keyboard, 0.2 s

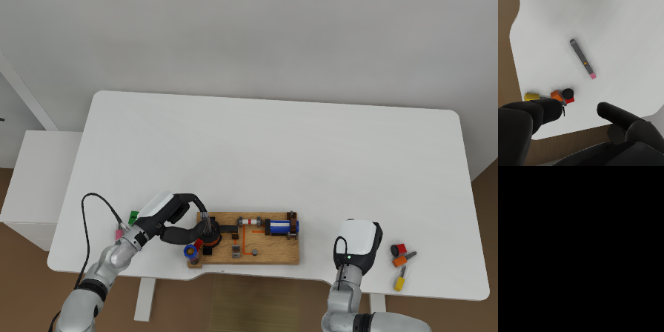R 260 1022 314, 40 87 31, -9 -30 95, 35, tips -10 86 193, -12 138 196, -17 98 120, -37 101 116, -58 103 121. L -112 1013 373, 88 47 8, 6 -27 96, 16, tips -6 89 195, -5 120 199, 5 92 124, 26 97 121, 46 101 126. Camera 1193, 0 89 45, 100 0 0

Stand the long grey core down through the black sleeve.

R> z5 L> a1 f1 w2 k1 l1 x16
